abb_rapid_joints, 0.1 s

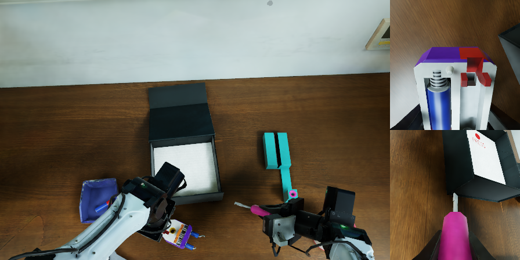R joints -16 74 30 -24 -55 -108, 258 -180 112, 43 73 -53, 81 -5 59, 21. L joints -33 97 63 -56 -1 -97, 245 96 76, 0 0 -100, 90 -44 0, 44. Camera 60 -7 941, 47 0 -88, -3 -100 -1
T_ROB_R: MoveAbsJ [-16.4,74.3,29.6,-23.7,-54.9,-107.9], vmax, fine, tool0;
T_ROB_R: g_MoveTo 20.8;
T_ROB_L: MoveAbsJ [-32.8,96.7,63.2,-55.8,-0.9,-97.0], vmax, fine, tool0;
T_ROB_L: g_MoveTo 44.0;

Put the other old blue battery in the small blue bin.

T_ROB_R: g_MoveTo 7.2;
T_ROB_L: MoveAbsJ [-31.5,101.0,56.0,-45.5,-0.2,-108.0], vmax, fine, tool0;
T_ROB_L: g_MoveTo 33.3;
